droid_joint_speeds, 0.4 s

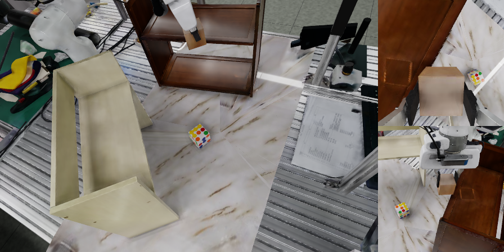R joints 7 -13 -1 -130 9 129 6, 521 75 329, 18 13 -98, 63 -77 1, 59. Camera 857 -445 771, -38 40 -84, 88 45 -18

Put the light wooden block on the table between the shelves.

[-0.04, 0.27, -0.11, 0.12, 0.12, 0.09, -0.48, 0.79]
